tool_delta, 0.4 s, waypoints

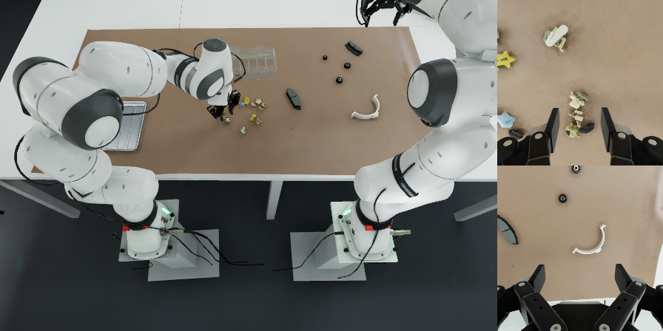R 418 650 819, 6 100 -6, 100 -6 -4, 87. L -107 931 671, 0 100 0, -79 0 -62, 46. Camera 987, -2 90 43, 100 2 0

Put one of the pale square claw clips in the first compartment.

L499497542500500500501
